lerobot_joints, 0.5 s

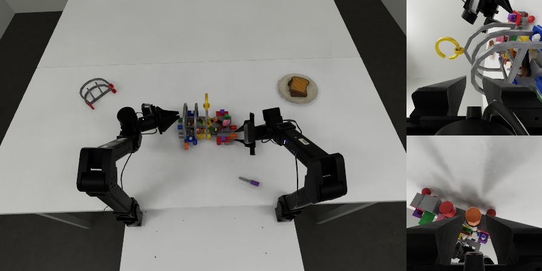R joints 8 86 50 -23 -42 -73, 309 -130 36, 26 74 -62, -94 6 -33, 33. L joints -2 94 41 52 70 -91, 346 115 152, 28 -96 0, -2 -1 -100, 26. Camera -170 9 908, 49 0 -87, -3 -100 -2
{"right_j1.pos": 8.5, "right_j2.pos": 86.3, "right_j3.pos": 49.9, "right_j4.pos": -22.9, "right_j5.pos": -42.2, "right_j6.pos": -72.8, "right_grip.pos": 38, "left_j1.pos": -1.9, "left_j2.pos": 94.4, "left_j3.pos": 41.4, "left_j4.pos": 52.2, "left_j5.pos": 70.4, "left_j6.pos": -91.3, "left_grip.pos": 29}

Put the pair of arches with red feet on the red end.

{"right_j1.pos": 6.0, "right_j2.pos": 84.3, "right_j3.pos": 51.2, "right_j4.pos": -28.3, "right_j5.pos": -45.4, "right_j6.pos": -76.0, "right_grip.pos": 38, "left_j1.pos": -1.5, "left_j2.pos": 93.9, "left_j3.pos": 41.0, "left_j4.pos": 52.9, "left_j5.pos": 69.3, "left_j6.pos": -91.0, "left_grip.pos": 30}
